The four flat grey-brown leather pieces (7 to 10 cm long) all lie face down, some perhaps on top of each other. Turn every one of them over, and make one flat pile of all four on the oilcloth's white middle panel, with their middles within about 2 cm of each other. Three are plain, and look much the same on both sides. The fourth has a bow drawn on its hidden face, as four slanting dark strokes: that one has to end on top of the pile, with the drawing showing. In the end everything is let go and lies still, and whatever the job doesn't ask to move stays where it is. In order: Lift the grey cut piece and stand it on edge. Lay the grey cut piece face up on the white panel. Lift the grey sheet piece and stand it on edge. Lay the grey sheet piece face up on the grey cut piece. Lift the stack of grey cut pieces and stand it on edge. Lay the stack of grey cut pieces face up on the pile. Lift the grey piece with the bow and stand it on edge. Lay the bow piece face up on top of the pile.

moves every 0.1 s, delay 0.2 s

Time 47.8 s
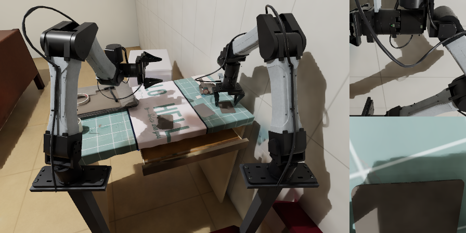C538 R557630433500600500600500506085 L484587433600500505500400502090

R501506498
R501505498
R500503499
R501503498
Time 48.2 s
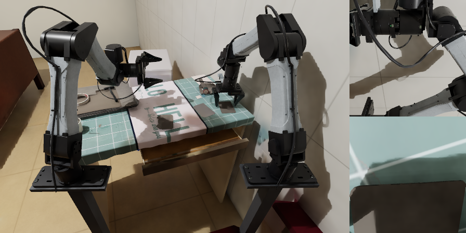C538 R557630433500600500600500506085 L484587433600500505500400502090

R501503498499501500495 L505502488
R501503498499501500495 L509504476
R501503498499501500492 L509504477
R501503499499501499492 L505503485
R501503498499501499492 L500502497
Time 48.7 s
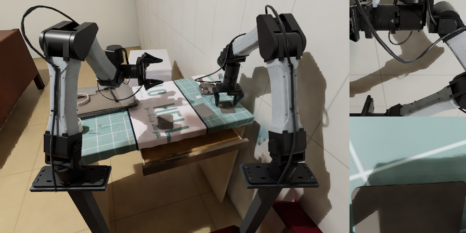C538 R557630433499600500600501506080 L485587430600500503500400502090

R501503498499501499492 L498504499
R500495498499501499492 L498504498
R499487498499501499492 L498505498
R489481498499501507492 L498504498
